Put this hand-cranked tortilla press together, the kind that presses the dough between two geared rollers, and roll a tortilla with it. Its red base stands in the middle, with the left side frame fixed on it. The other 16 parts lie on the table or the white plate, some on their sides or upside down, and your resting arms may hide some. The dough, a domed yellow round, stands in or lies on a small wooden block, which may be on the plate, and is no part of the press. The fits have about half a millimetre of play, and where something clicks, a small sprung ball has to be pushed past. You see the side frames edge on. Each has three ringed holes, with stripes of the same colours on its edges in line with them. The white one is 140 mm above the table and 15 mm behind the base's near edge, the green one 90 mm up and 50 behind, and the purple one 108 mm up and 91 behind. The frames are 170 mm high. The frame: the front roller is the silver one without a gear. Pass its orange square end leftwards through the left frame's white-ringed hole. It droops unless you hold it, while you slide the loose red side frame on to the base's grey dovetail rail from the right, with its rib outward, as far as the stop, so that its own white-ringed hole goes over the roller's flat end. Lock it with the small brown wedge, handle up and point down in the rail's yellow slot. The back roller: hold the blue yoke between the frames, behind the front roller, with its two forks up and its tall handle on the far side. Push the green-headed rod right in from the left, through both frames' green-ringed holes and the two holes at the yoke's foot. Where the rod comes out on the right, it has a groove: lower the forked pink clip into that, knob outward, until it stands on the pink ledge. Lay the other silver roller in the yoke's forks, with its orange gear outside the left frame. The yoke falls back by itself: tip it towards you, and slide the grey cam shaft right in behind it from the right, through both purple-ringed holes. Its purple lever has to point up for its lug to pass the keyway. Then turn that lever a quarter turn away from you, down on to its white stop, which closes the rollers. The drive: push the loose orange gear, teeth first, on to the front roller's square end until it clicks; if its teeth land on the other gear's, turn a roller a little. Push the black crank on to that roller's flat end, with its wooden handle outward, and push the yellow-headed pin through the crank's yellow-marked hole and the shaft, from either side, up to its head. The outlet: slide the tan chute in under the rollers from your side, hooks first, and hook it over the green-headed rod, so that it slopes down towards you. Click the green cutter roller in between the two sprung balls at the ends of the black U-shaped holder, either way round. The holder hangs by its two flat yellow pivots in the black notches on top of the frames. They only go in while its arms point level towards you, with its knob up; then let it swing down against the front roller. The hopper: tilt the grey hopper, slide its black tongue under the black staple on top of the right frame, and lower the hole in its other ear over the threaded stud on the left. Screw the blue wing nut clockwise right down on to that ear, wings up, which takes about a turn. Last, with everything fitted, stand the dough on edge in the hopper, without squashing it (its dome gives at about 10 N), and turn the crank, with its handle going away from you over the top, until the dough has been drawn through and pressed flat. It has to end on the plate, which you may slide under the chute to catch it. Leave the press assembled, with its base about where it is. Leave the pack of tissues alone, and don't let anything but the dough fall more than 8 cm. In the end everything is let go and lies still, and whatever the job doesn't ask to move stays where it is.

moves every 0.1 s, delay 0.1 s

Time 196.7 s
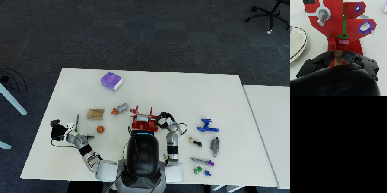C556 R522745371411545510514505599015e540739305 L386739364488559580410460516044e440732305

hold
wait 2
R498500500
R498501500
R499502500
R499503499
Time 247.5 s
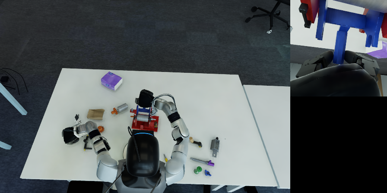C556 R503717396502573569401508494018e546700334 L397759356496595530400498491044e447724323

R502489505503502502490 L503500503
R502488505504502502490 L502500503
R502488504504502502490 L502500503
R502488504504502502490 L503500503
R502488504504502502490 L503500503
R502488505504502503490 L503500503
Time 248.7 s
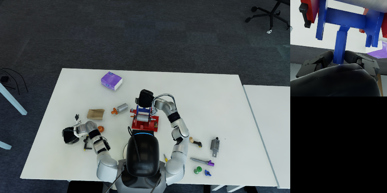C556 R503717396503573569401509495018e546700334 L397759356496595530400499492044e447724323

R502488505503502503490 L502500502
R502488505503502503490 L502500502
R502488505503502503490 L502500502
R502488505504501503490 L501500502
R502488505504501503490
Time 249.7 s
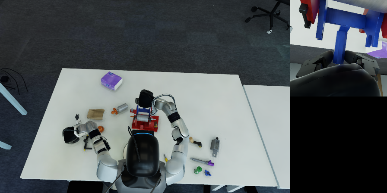C556 R503717396502573569401509494019e546700334 L398759356496595530400498492044e447724323

R502488505503502503490
R502488505504502503490
R502488504504502502490
R502489504503501502490
R501490503503501502490 L501500500500500500460
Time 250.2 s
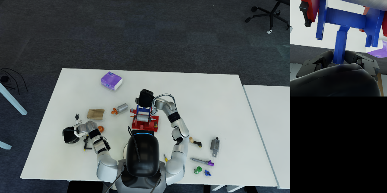C556 R503717396503572569400508495019e546700334 L398759356496595530400498492044e447724323

R502491504503501502490 L501500500500500500460
R501491503503501502490 L500500500500499500469
R501491503503501502490 L500500499500499500487
R501491503503501502490 L500500499500499500489
R501491503503501502490 L499500498500499500489
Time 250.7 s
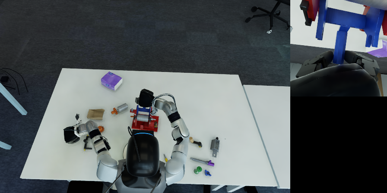C556 R504717396502572569400508495019e546700334 L398759357497595530400499493015e447724323

R502491503503501502490 L499500498500499500489
R501493503502501502490 L499495498
R501495502 L499490498
R500495502 L498479498
R500496502 L496471497499499503490
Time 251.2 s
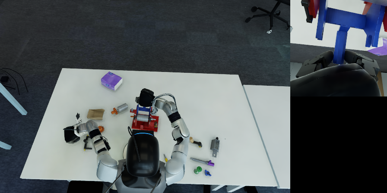C556 R504716396502571570400507496019e547700334 L399757357499595531400501493015e446724323

R501496502 L497466497499499503490
R500496501 L498465497
R500497501 L498476497
R500496501 L499488497e501500501
R500496501 L500497498e505502501
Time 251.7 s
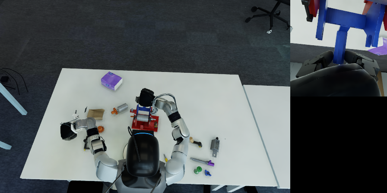C556 R504715397502571570400507496018e547700334 L399746357497595530400499493015e443722323

R500497501 L496497497
R500497501 L496497497
R500497501 L497498497
R500497501 L498498498
R500497501 L498498498
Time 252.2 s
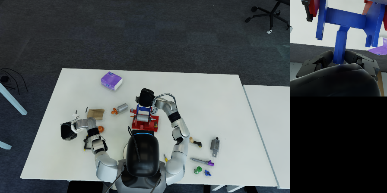C556 R504715397502571570400507496018e547700334 L399746357497595530400499493015e444722323

R500497501 L498498498
R500497501 L498498498
L498498498
L498498498
L498498498
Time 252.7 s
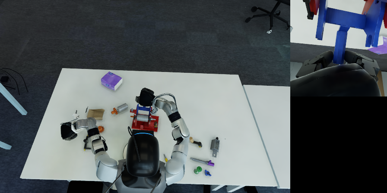C556 R504715397502571571400506496018e547700334 L398746357497595530400499493015e444722323

L498499498
L499499499
hold
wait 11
R499502496
R499503492501499501490
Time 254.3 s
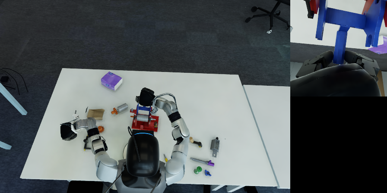C556 R504714397502571571400506496018e547700334 L398746357496595530400499492015e444722323

R498504490
R498503490
R498503491501499500490
R498502492
R499500494
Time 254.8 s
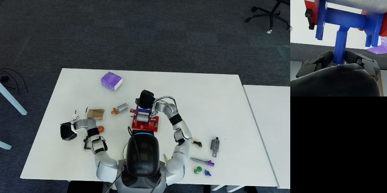C556 R503715393500569572400506495018e550702333 L398746357496595530400499492015e444722323

R499497495
R499495495498500501490
R499495495
R498495494497499501490
R498494494
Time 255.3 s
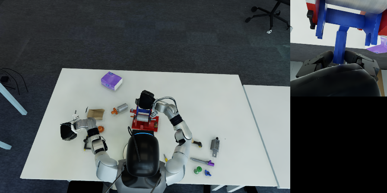C556 R504713392501570571400505496019e550702332 L398746357496595530400498492015e444722323

R498494494497499500490
R498494493497499500490
R498494493497499500490
R499494494
R498494494498499501490
